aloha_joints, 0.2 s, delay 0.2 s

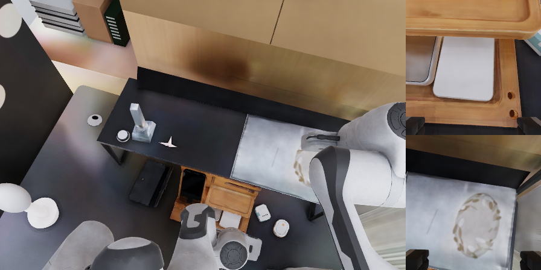R joints -1 -52 1 -152 0 114 45, 330 -313 433, 23 -1 -97, -2 -100 0, 78. L joints -116 28 39 -153 -1 180 -26, 156 -90 45, 30 -5 -95, -18 -98 -1, 78. Camera 8 6 1133, 43 2 -90, 8 -100 1
[-2.032, 0.482, 0.676, -2.663, -0.015, 3.145, -0.449, 1.00, -0.020, -0.907, 0.011, -2.661, 0.003, 1.992, 0.791, 1.00]

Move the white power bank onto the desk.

[-1.890, 0.487, 0.556, -2.701, 0.024, 3.259, -0.403, 1.00, -0.020, -0.907, 0.011, -2.661, 0.003, 1.992, 0.791, 1.00]
